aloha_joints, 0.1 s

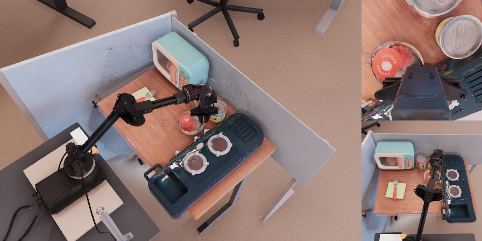R joints -13 47 -38 -2 80 -71, 443 -103 67, -2 -1 -100, 85 -53 -1, 7. Camera -10 -542 1068, 33 41 -85, 79 -62 0
[-0.222, 0.818, -0.655, -0.034, 1.391, -1.236, 0.14]

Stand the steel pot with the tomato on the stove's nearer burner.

[-0.217, 0.773, -0.683, -0.042, 1.429, -1.227, 0.00]
